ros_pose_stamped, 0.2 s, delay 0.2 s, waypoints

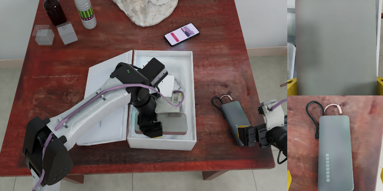R 267 -343 125, 63 19 -75, 29 -96 0, 94. L 269 -27 139, -18 -38 -91, -98 -1 21, 70. Camera 13 -15 846, 45 5 -89, 2 -100 -4
right_pose: {position: {x: 0.2668, y: -0.3428, z: 0.1247}, orientation: {x: -0.926, y: -0.136, z: -0.347, w: 0.053}}
right_gripper: {position: 0.0939}
left_pose: {position: {x: 0.2688, y: -0.0272, z: 0.1395}, orientation: {x: 0.709, y: -0.671, z: 0.064, w: 0.206}}
left_gripper: {position: 0.0705}

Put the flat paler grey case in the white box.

right_pose: {position: {x: 0.2660, y: -0.3427, z: 0.1242}, orientation: {x: -0.927, y: -0.133, z: -0.346, w: 0.048}}
right_gripper: {position: 0.0940}
left_pose: {position: {x: 0.2687, y: -0.0399, z: 0.1544}, orientation: {x: 0.697, y: -0.678, z: 0.087, w: 0.215}}
left_gripper: {position: 0.0288}
